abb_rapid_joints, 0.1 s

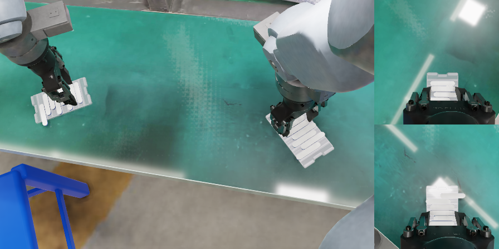R joints 55 74 -137 89 129 -29 -6, 471 -230 20, -1 0 -100, 58 -82 -1, 48. L joints 132 74 -51 -73 -87 27 33, 543 212 18, 0 0 -100, -93 -36 0, 48. Camera 153 -201 861, 35 19 -92, 7 -98 -17
T_ROB_R: MoveAbsJ [55.2,74.1,-137.2,89.5,129.1,-29.1,-6.3], vmax, fine, tool0;
T_ROB_R: g_MoveTo 47.8;
T_ROB_L: MoveAbsJ [131.8,74.0,-50.5,-73.4,-87.1,27.0,32.6], vmax, fine, tool0;
T_ROB_L: g_MoveTo 47.6;

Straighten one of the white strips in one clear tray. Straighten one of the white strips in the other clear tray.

T_ROB_R: g_MoveTo 44.1;
T_ROB_L: MoveAbsJ [131.8,74.0,-50.5,-73.4,-87.1,26.9,32.6], vmax, fine, tool0;
T_ROB_L: g_MoveTo 44.5;
